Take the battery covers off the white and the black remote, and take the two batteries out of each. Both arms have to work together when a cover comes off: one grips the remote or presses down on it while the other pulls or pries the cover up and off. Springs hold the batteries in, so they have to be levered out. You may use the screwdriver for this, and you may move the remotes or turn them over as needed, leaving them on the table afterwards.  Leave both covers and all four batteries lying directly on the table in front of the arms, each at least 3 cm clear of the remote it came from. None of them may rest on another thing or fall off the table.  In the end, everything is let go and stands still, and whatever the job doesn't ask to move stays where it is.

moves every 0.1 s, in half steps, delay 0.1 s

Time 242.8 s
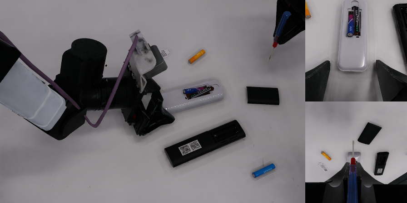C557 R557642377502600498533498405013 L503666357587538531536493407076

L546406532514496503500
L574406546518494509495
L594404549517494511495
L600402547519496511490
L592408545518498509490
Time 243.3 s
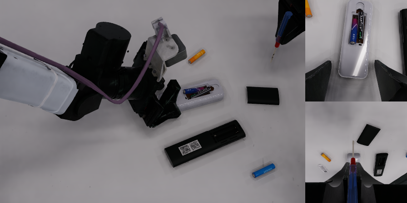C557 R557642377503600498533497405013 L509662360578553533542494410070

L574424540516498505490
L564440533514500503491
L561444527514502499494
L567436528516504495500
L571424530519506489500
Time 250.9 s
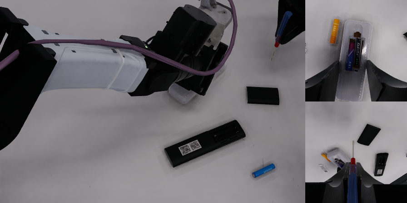C557 R557642377503600498532497405013 L520661373544563564582500443045

L506444504509502490500
L506446504509502490500
L506446504509502490500
L506450504507502490500
L504466502504502494500
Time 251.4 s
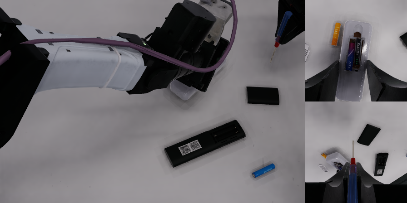C557 R557642377503600498532497405013 L521656374546560565582499443045

L502490500
L502508498
L500512498
L500512498
L500512500
L500512498
L500512500
L500510500
L500510500
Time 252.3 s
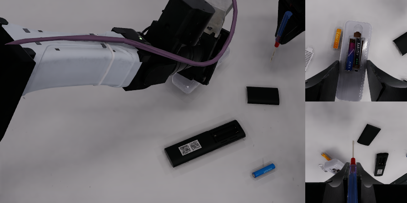C557 R557642377503600498532497405013 L521653374547559566582498443045

L500510500
L500510500
L498510500
L500510500
L500506500
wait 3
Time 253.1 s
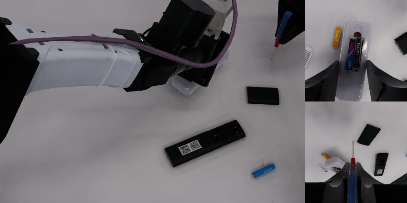C557 R557642377503600498532497405013 L521654374547559565582498443045

hold
L500500498
L498502496498502502500
L498506492498504504500
L499508490496506506500
L499510486494506506500
L497512484494508508500
L497514484492508508500
L497516482491508510500
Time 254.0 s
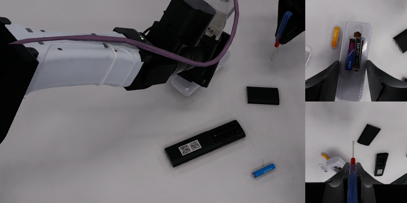C557 R557642377503600498532497405013 L521655373548561563580499440045

L499514482491508510500
L497516482491508510500
L497518480491508510500
L497518478491508510500
L499518480492508508500
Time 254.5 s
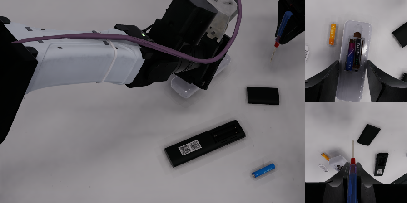C557 R557642377503600498532497405013 L521655371548565559578500437045

L501516484494508506500
L501518488494506504500
L501520490496504504500
L500524492
L500524492
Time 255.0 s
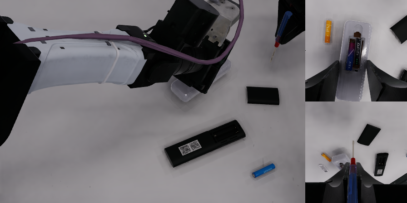C557 R557642377503600498532497405013 L521657370548566557576500435045

L498524494
L500524494
L498522494
L498522492
L498518492
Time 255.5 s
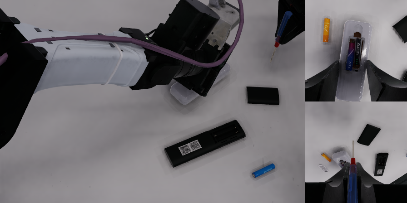C557 R557642377503600498532497405013 L521659370548567557576500435045

L497518490
L495520490
L495520488
L495522488
L493520490
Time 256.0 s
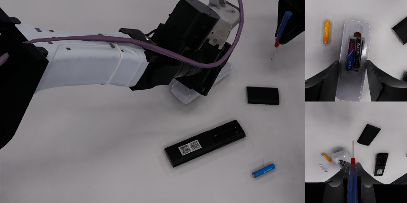C557 R557642377503600498532497405013 L522660370549566557576500435045

L495516490
L498508496
hold
hold
hold
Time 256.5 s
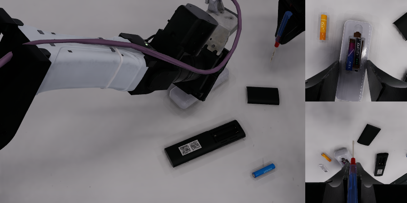C557 R557642377503600498532497405013 L521662369548567556576500435045

hold
L500504500
L498506500
L500508500
L498510500
L498512500
L498512500
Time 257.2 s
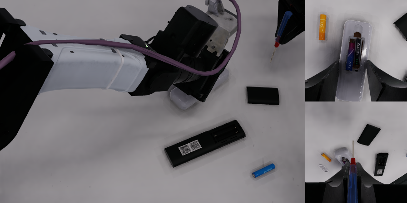C557 R557642377503600498532497405013 L521663369548567556576500435045

L500512500
L500512500
L498514498
L496516498
L500500500500500500500
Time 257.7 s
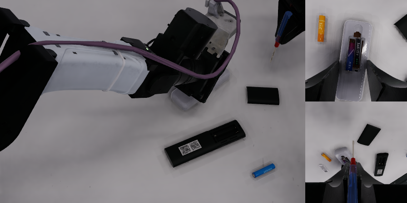C557 R557642377503600498532497405013 L522663369549566557576499435045

hold
hold
hold
L500500500500500500522
L500500500500500500522
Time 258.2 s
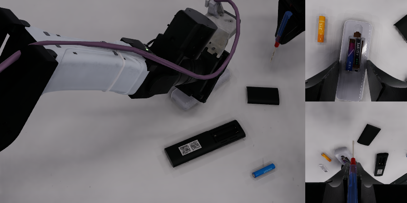C557 R557642377503600498532497405013 L522663370549566557576499435048

L500500500500500500518
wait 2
L498500500
L498498498
L496496498498500502500
L496488496
L496482496
L494472496
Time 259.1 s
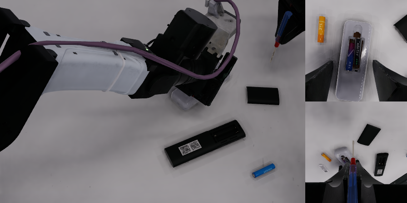C557 R557642377503600498532497405013 L522664369549566557576499435066

L496464496498502504500
L498454496498504504500
L502446500498508502500
L504440502498512500500
L502440504498514500500
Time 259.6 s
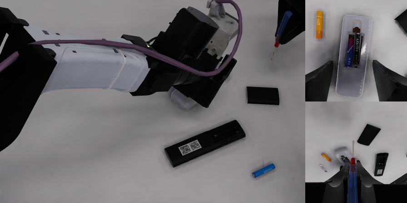C557 R557642377503600498532497405013 L521663368548570553574500432066

L502442506498514500500
L497440510500512500500
L495442518502508498500
L493444520
L493448518
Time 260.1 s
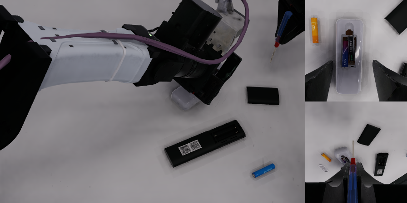C557 R557642377503600498532497405013 L522661368551571548568500427066

L495452516
L495454514
L493456514
L493456514502498496500
L495456514504498494500
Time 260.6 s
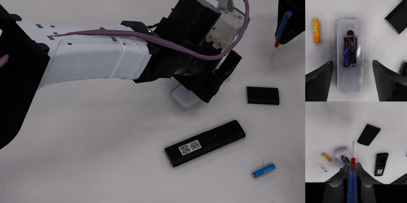C557 R557642377503600498532497405013 L522660368551572547567500426066

L495456514504498494500
L498464508504498496500
L502474504
L502490500
L500506498
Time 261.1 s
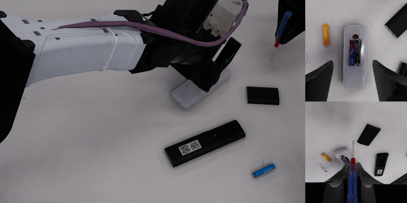C557 R557642377503600498532497405013 L522653370553569549568500427066

L498512496
L498510496
L498510498
L500510498
L500508498
L500508498
L500508498
L500508498
L500508498
L500508498
L498508498
L498508498
L498508500
L498508498
L498510498
L500512498
L498518500498502502494
L498522500496504502494
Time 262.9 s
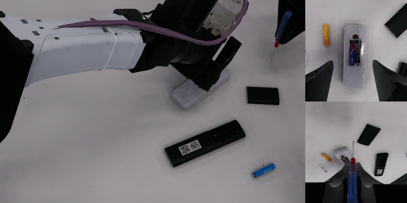C557 R557642377503600498532497405013 L522654370553569549568500427065

L496528500496504502487
L496534500496504504487
L494540500494504504487
L494542502494504504487
L494542502494502504487
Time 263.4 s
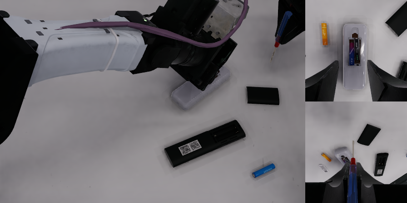C557 R557642377503600498532497405013 L522657370552571547567500426044

L494540502494502504487
L492536502494500504487
L494532504496500504489
L494528504496500502493
L494526504
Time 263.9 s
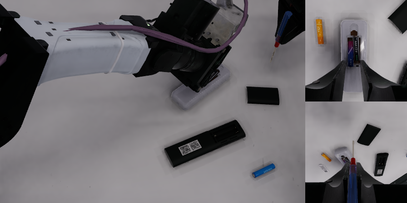C557 R557642377503600498532497405013 L521661369551573545567500426024

L494524504
L494522504496500502500
L494520504
L496518504
L496516506498500500494
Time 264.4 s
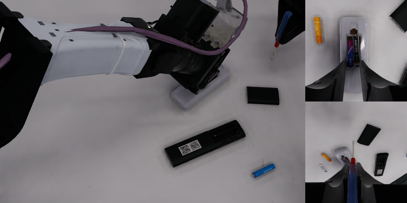C557 R557642377503600498532497405013 L521662369550574545567500426024

L496514506498500500494
L496514506498500500487
L496512504498500500489
L498512502498502500491
L500512498498502500494
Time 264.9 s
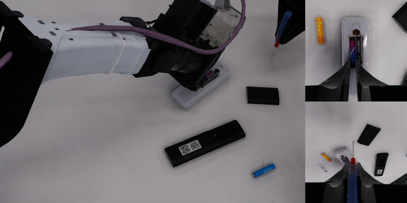C557 R557642377503600498532497405013 L521662370551574545567499426010

L498512498498502502495
L498512496498500502495
L496508496498500502504
L496504496
L496494496500500500500
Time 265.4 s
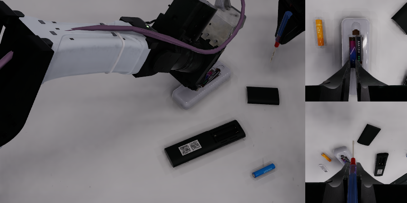C557 R557642377503600498532497405013 L521662370551573545567499425009

L498484498
L498470500504500496500
L500454500506500494500
L500448500506500492500
L502440500508500492500
L502442500508500492500
L502442502508500492500
L502442502508500492500
L502442502508500492500
L502442502508500492500
L502442502508500492500
L502444502506500492500
L502450502506500492500
L502470502
L500492500
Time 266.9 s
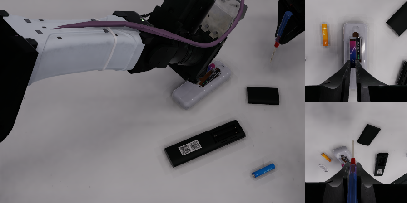C557 R557642377503600498532497405013 L522654371555569548566499425009

L498510500
L498514500
L498514500
L498512500
L500512500
L500512500
L500512500
L500512500
L500512500
L500510500
L500510500
L500506500
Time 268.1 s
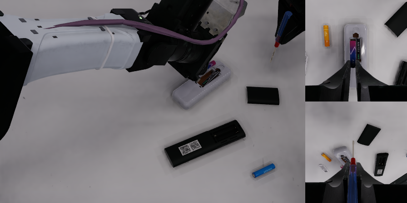C557 R557642377503600498532497405013 L521654371554569547566499425009

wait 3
L500494498
L498492498498500502500
L500480498500500500500
L502468500
L496454506508500492500
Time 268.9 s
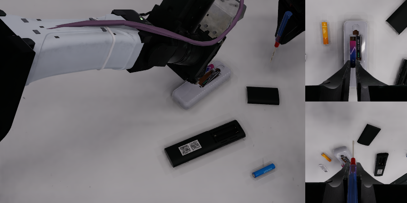C557 R557642377503600498532497405013 L520656370553571546566499425009

L491442512513502487500
L471440511519502479500
L455438510523504475500
L442434507528504471500
L445430511532506470500
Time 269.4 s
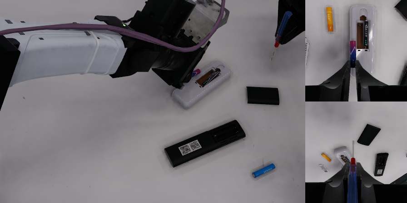C557 R557642377503600498532497405013 L511657368554570547567498426009

L443432509534506468500
L440436507534508468500
L463438510531508474500
L463440512531506474500
L461444512531506474500
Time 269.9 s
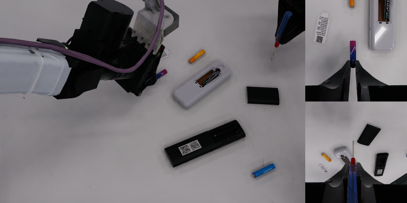C557 R557642377503600498532497405013 L496656368561560552567497426009

L466452504527506477500
L468466508525504481500
L481474513525502483500
L491498510523504487500
L497516510519502489500
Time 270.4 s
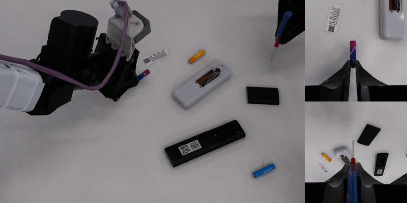C557 R557642377503600498532497405013 L487660366564553556567497426009

L505520512514502493500
L510528509510502495500
L508520506508502496500
L508510506510502495500
L506506504508502496500
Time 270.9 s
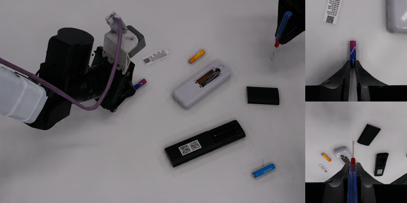C557 R557642377503600498532497405013 L487666367565551557567497426009

L502510498
L500510496
L500510494
L498510494498502502525
L498510492498502502525
